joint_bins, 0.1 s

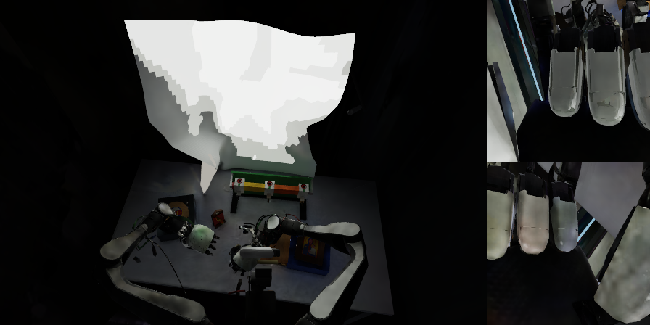R joints -30 -87 70 -117 61 -36, 282 46 38, 0 -1 -100, 76 -65 1, 61, tips 42 115 71, 46 28 79, 26 76 7, 41 75 -7, 54 72 -21. L joints 36 -49 73 103 -79 17, 299 210 97, -48 20 -85, -32 -95 -5, 31, tips 46 -98 67, 45 -42 71, 25 -71 7, 30 -78 -18, 50 -69 -22. Camera -93 22 1288, 56 0 -83, -2 -100 -2

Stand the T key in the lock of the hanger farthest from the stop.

126 126 130 129 128 126 178 128 128 128 128 128 128 128 128 128 128 128 128 128 128 128 128 128 128 128 128 128 99 128 128 128 128 128 128 128 128 128 128 128 128 128 128 128
